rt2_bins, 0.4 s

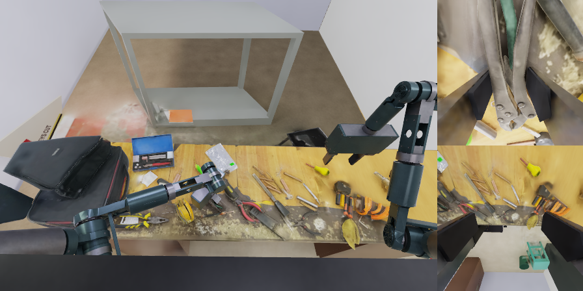R 465 -413 312, -1 1 -100, 2 -100 -1, 80. L 435 18 16, 0 0 -100, -79 62 0, 36. Base. Camera 111 -3 889, 57 -2 -82, 1 -100 3

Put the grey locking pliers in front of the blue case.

0 128 128 128 128 128 128 0 128 141 171 128 128 128 255 128 128 128
